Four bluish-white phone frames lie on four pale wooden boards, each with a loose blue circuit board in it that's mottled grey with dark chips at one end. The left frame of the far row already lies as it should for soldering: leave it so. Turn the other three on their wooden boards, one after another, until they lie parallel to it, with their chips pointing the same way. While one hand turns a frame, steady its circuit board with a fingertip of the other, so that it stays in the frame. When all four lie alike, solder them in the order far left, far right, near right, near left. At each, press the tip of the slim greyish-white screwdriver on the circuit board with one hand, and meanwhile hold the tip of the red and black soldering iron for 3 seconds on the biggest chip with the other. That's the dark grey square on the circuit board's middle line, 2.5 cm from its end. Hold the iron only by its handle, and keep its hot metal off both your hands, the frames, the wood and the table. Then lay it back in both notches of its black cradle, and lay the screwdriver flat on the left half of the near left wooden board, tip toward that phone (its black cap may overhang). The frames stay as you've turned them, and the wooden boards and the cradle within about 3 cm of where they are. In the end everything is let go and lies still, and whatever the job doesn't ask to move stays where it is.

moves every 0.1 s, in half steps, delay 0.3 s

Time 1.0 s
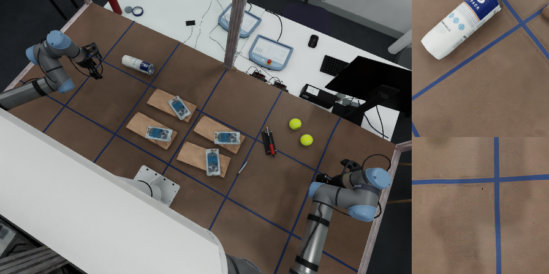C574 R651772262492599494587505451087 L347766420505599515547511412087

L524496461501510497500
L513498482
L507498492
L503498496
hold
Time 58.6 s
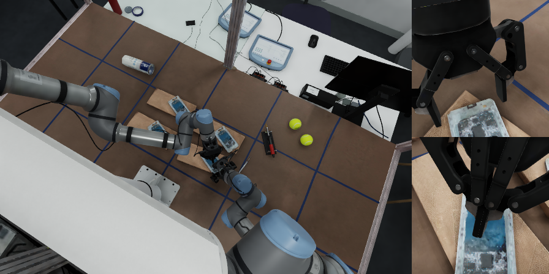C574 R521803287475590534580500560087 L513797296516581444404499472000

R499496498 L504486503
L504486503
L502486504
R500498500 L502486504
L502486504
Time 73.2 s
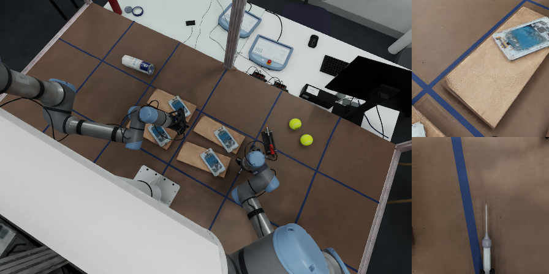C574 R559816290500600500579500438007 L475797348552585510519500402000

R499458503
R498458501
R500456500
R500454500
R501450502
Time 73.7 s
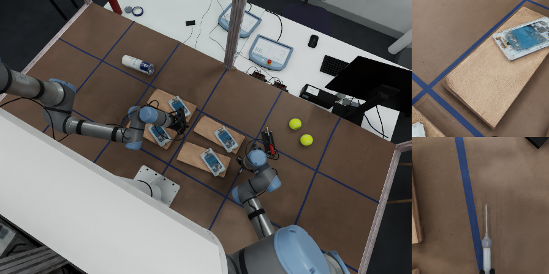C574 R559810290500600500579500438007 L475797348552585510519500402000

R499448503
R499448503
R499458503
R499458503
R501458502
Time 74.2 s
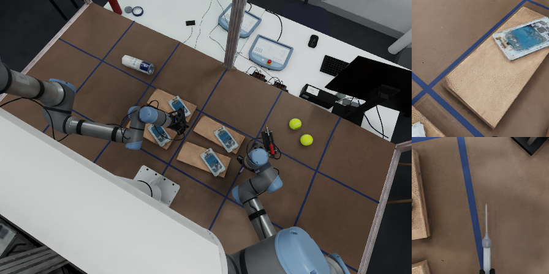C574 R559803290500600500579500438007 L475797348552585510519500402000

R501454502
R500450500
R500448500
R498448501
R499458503
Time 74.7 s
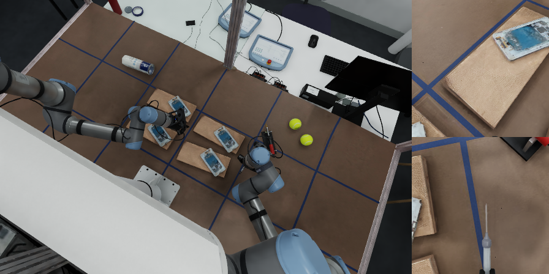C574 R559797290500600500579500438007 L475797348552585510519500402000

R499470503
R499480503
R499488503
R499492503
R499496503
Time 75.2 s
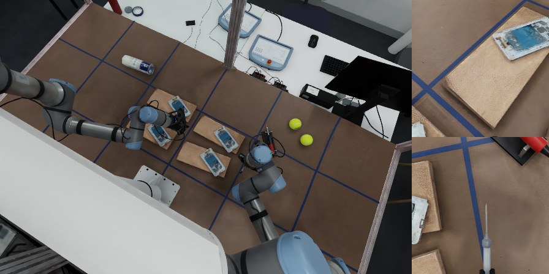C574 R559791290500600500579500438007 L475797348552585510519500402000

hold
hold
hold
hold
R495506507500504500493
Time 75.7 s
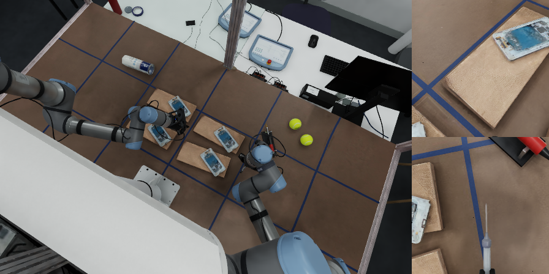C574 R559789291500600500579500438007 L475797348552585510519500402000

R483520532500510500493
R461540570499522498493
R433562614497536499493
R399578656497548499493
R363586691497560499493
R382568656497548499493
R356562670499554498493
R332552676500558500493
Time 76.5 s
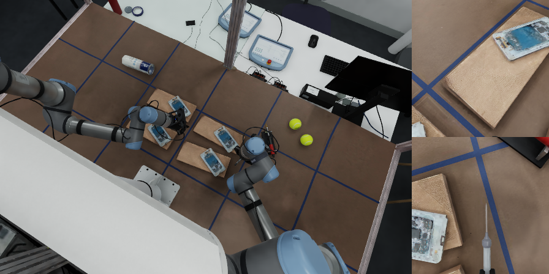C574 R552795303500600500570500429007 L475797348552585510519500402000

R360538641500546500493
R337530649500552500493
R325520646500552500493
R315512645500552500493
R323504631500548500493
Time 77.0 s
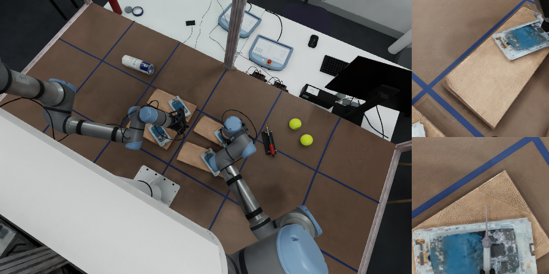C574 R531804330500600500547500412007 L475797348552585510519500402000

R358500599500538500493
R403498565500526500493
R441500534498516501493
R468502517497508499493
R485504506
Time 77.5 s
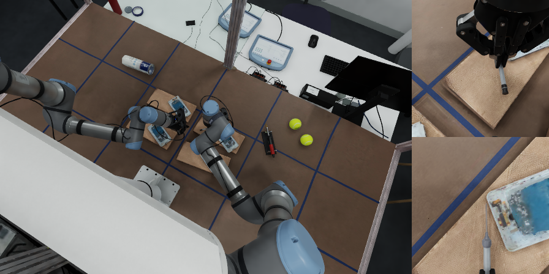C574 R506805350500600501524500403007 L475797348552585510519500402000

R491504500
R495504498
R496504497
R498504496
hold
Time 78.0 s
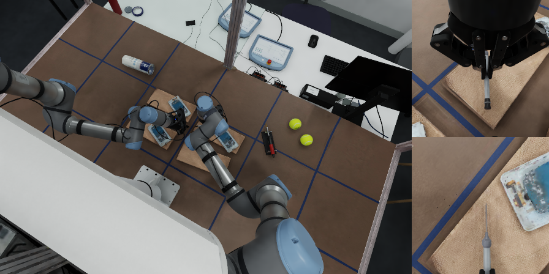C574 R501805353500600500520500402007 L475797348552585510519500402000

hold
hold
hold
hold
R503512501
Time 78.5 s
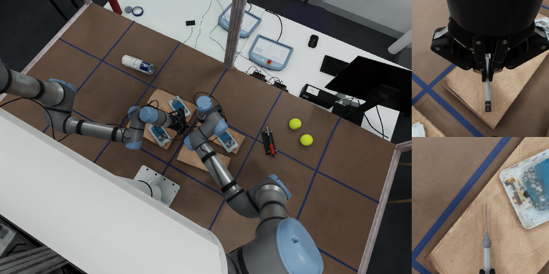C574 R500805353500600499519499402007 L475797348552585510519500402000

R503524501
R501534502
R502536499
R500530500
R500524500
R500518500
R500516500
R500512500
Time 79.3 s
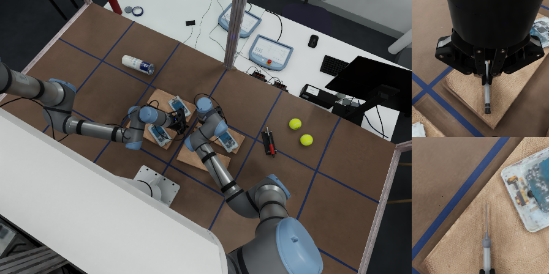C574 R501809353500600499520499402007 L475797348552585510519500402000

R500508500
R500504500500500500523
R498502501500500500523
R498500501500500500523
R500500500500500500523
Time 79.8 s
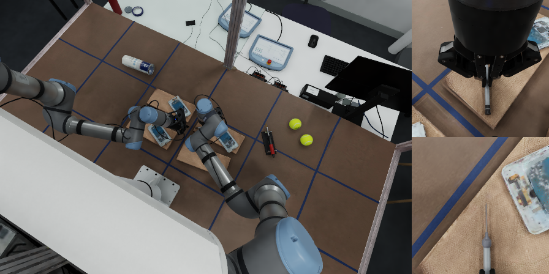C574 R501811353500600499520499402007 L475797348552585510519500402000

R498500501500500500515
hold
hold
hold
hold
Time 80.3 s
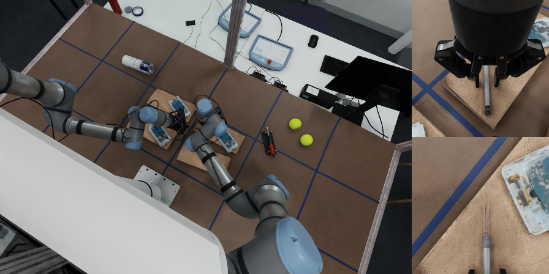C574 R501812353500600499519499402030 L475797348552585510519500402000

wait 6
R502488499500500500510
R502476499500500500510
R502464499500500500510
R501454502501500502510
R505458502
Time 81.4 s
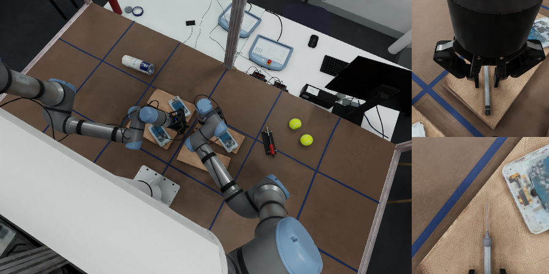C574 R500812353501600499519499402030 L475797348552585510519500402000

R505456502
R505456502
R505452502
R505450502
R505458502
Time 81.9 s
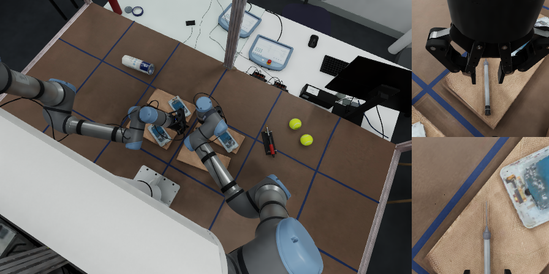C574 R500806353500600499520499402040 L475797348552585510519500402000

R505470502
R505480502
R505488502
R505492502
R504494503
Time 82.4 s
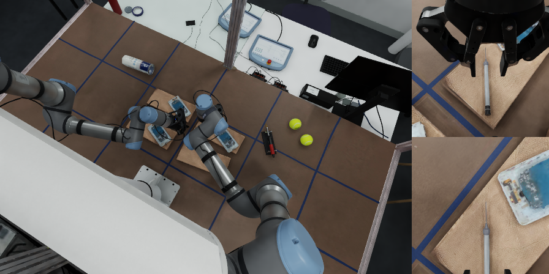C574 R500800353500600499520499402040 L475797348552585510519500402000

R503498501
hold
hold
R504502500
R518506499502494499500
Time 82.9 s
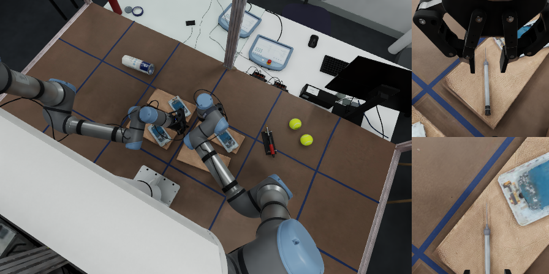C574 R500799353500600500519500402040 L475797348552585510519500402000

R537508500503486501500
R561512499504478500500
R586516498507468501500
R612518496509460500500
R637520491512450500500
R657520487513442499500
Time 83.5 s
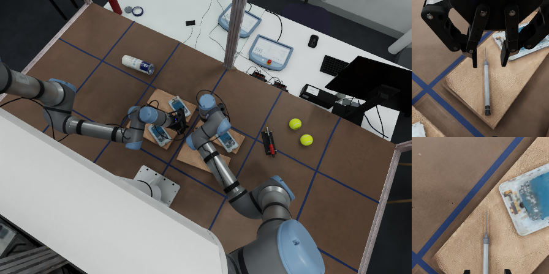C574 R503799353500600500523500403040 L475797348552585510519500402000

R676518479515436499500
R690514471517430498500
R700510461518426495500
R707504453519422494500
R710498442520418491500
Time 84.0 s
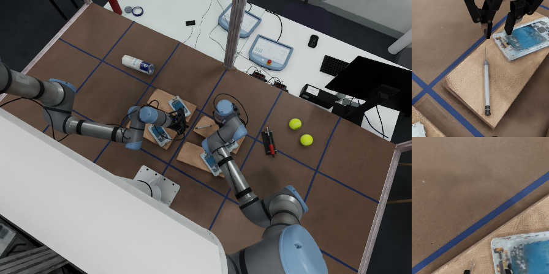C574 R526803352499600506548506413040 L475797348552585510519500402000

R710492433520416491500
R704488422521416488500
R697482415522418486500
R687478409522420486500
R674474405523422483500
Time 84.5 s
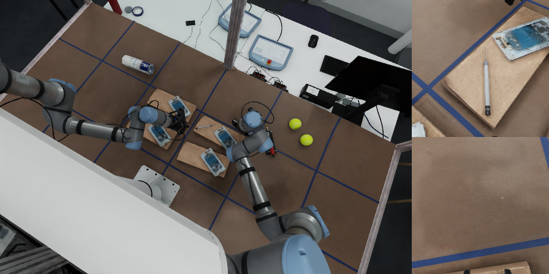C574 R557803344498599516579511440040 L475797348552585510519500402000

R659472403521426484500
R641472404520432482500
R625472408518438483500
R607474416516446484500
R588476427515454485500
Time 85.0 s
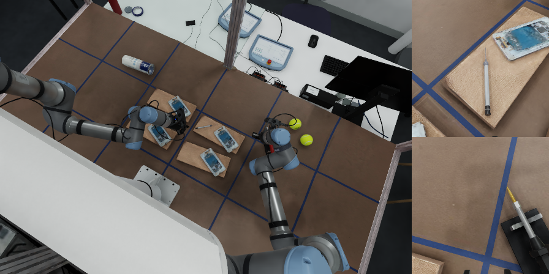C574 R585800331497597526597509478040 L475797348552585510519500402000

R568480440512462489500
R547484456509472491500
R528490471506482494500
R516494484503490496500
R507498492
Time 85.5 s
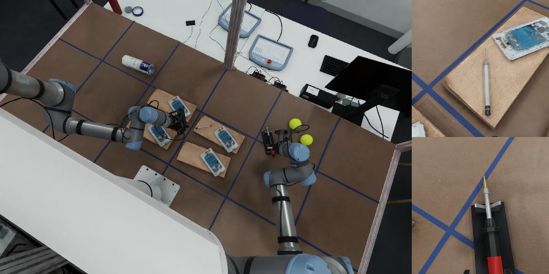C574 R600796319496595532600502506040 L475797348552585510519500402000

hold
hold
hold
hold
R498506505504500503509 L513504502502500499532
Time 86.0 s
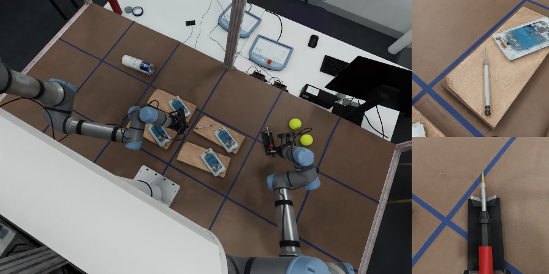C574 R603795316496594534599500512040 L475797348552585510519500402000

R497512511508500502509 L523508504501500497532
R497518515511500503509 L533512507502500495532
R496522518513500502509 L541516507502500495532
R494526519513498502500 L544516510501500493523
R495526521513498502500 L547516511501500493508
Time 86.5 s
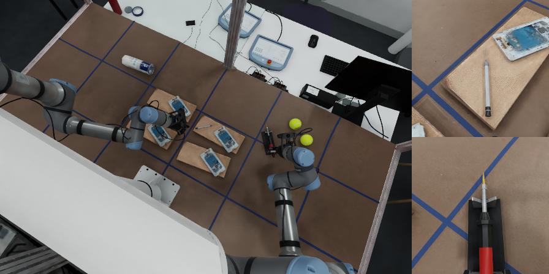C574 R603795316496593535599500512043 L476798348552585510519500402004

R495526521514498501500 L547516511502500492500
R495526521514500501500 L547516511502500492500
R495526521514500501500 L547518511502500492500
R494526519514500501500 L547518511502500492500
R494526519513500502500 L547518511501500493500
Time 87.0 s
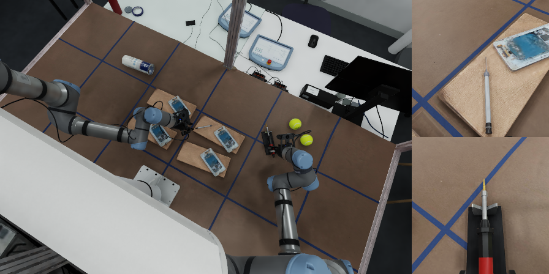C574 R603798319495591542599500513049 L483800350555583511519500402032

R494526519514500504500 L547516511501500493500
R494526519513500502500 L547516511501500493500
R496526518513500502500 L544514510501498493500
R496524518513500502500 L542514509502498495500
R495522516513498502500 L537512509502498495500
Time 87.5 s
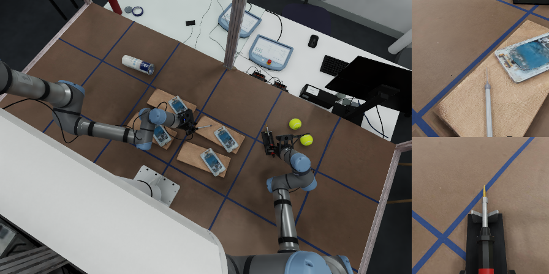C574 R602802322494587548599500513049 L490803351558580511519500402031

R496520514510498501500 L534512509
R495518512510498501500 L531510506502500495500
R497518511508500502500 L528508505
R497516511507500501500 L526508506
R496516509505500502500 L523506505
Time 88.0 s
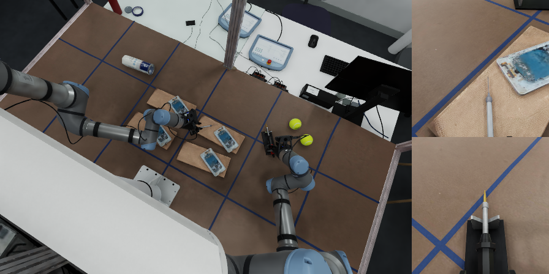C574 R602804325493584554599500513049 L495805352561579512520500402031

R498514508 L521506505501500497500
R497512506505500502500 L518504504
R497514506 L514506504
R497514506 L511506503
R497514504 L508506502
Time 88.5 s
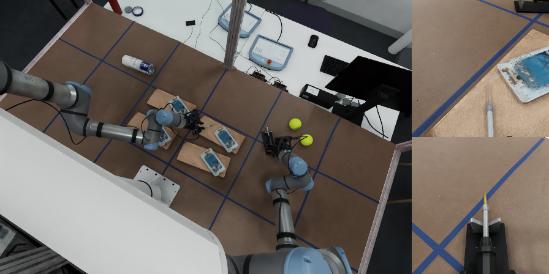C574 R602806326492582557599500514049 L499807353562578512520500402031

R497514504 L508506502
R497514504 L507506501
R497514504 L505506502
R497514504 L505506502
R497514504 L505506502
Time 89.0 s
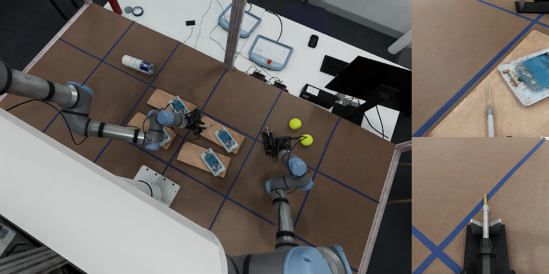C574 R602808327492581559599500514049 L500808353562577513520500402031

R498512501 L505504502
R498512501 L504504500
R498512501 L504504500
R496512502 L504504500
R497512504 L504504500
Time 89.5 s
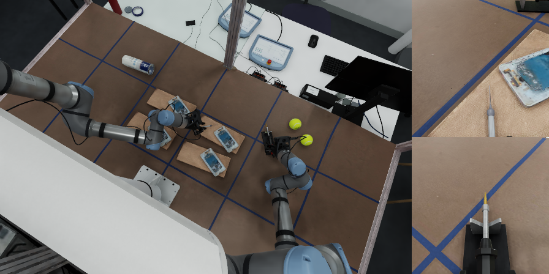C574 R602809328492580559599500514049 L501809354562577513520500402031

R497512504 L504506500
R497512504 L504506500
R498510501 L504504500
R498508501 L504502498
R497506499
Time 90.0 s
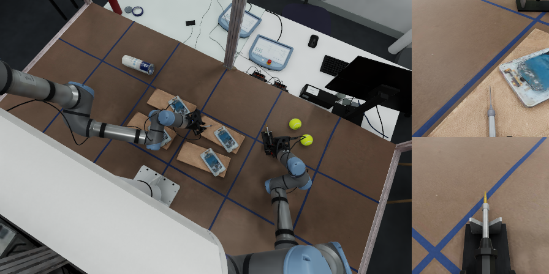C574 R601810328492580559599500514049 L501810354562577513520500402031

R497506499
R497506499
R497504499
hold
hold
hold
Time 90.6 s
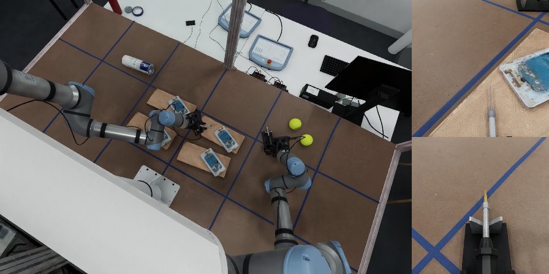C574 R601811328492581559599500514049 L502810354562577513520500402031

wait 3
R503500501500500500460 L501500502499500498468
R501500502500500500460 L499500503499500498468
R501500502500500500460 L501500502500500500468
L499502503
R502500499500500500461 L499502503500500500477
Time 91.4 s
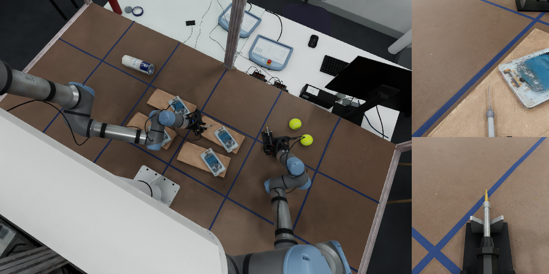C574 R601812328492581559599500514049 L502810354563577513520500402031

R502500499500500500476 L499500503500500500492
R502500499500500500479 L499500503500500500493
R502500499500500500479 L499500503500500500493
R502500499499500498479
hold
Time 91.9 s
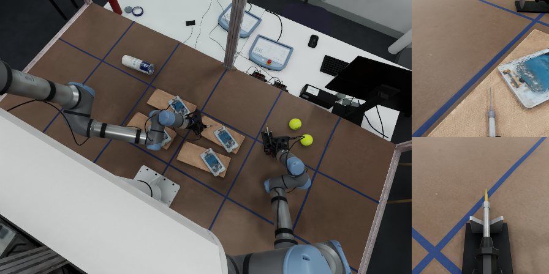C574 R601812329492581558599500514021 L502810354563577512520500402007

hold
hold
hold
hold
hold
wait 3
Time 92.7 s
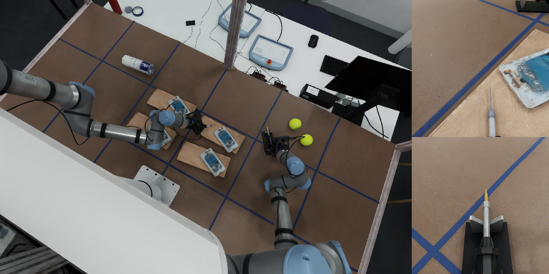C574 R601812329492581558599499514021 L502810354563577512520500402007

hold
R498486501 L499488498
R498474501 L499476498
R498464501 L499464498
R501454502 L502456499
R501452502 L502452499
R503450501 L502450499
R503460501 L502462499
R496462502499514510490 L496464505490488499493
R489464506497528520490 L490466508479474495493
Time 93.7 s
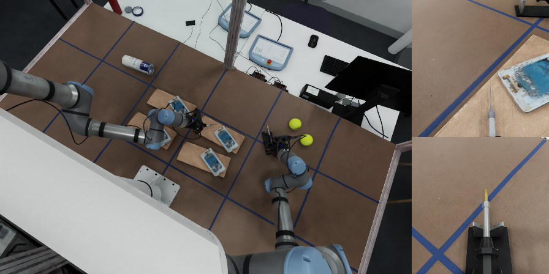C574 R601807328492581558599500514021 L502805354563577512520500402007

R484464509496540530490 L486464512469462494493
R481462511495548537490 L483462514464454492493
R478462510496552539490 L481462515458450491493
R478462510494556540490 L481460515458448491493
R478460510494556540490 L482460517456448490493
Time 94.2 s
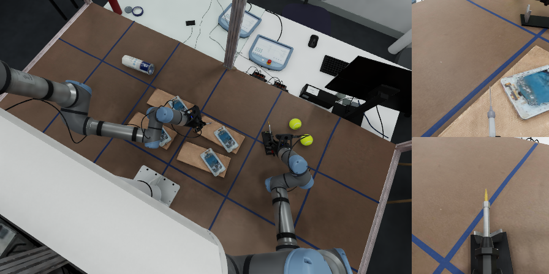C574 R600802329492581558600504507021 L501800354563577512526495403007

R478460510494558540490 L482460517456446490493
R476460511494556540490 L480460518456446490493
R476460511494556540490 L479460516456446490493
R476460511495556541490 L479460516457446492493
R477460513495558541490 L479460516457448492493
